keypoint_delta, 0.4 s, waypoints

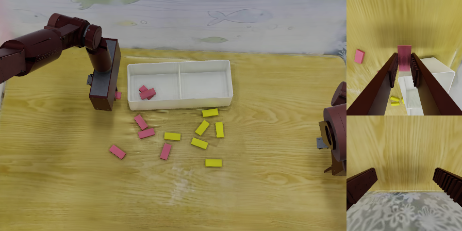R 408 1063 293, -1 100 0, 5 0 100, 92. L -168 1058 460, 0 100 0, 10 0 99, 19. Camera 1143, 0 94 35, 100 0 0

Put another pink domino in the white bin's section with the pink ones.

R502499501500500500500500500 L543444507495500494505501507
